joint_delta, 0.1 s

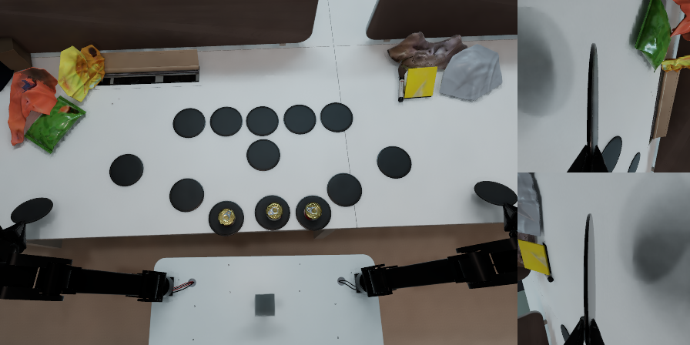R joints -83 119 93 -53 -56 13, 203 -705 106, 82 1 -57, -57 0 -82, 4. L joints 85 117 89 -52 56 -10, 180 700 108, 82 1 -58, 58 0 82, 4. Camera 11 1 1098, 30 1 -95, -2 -100 -1

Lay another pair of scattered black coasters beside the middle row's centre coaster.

R502496494506498504496 L500500500500501500496
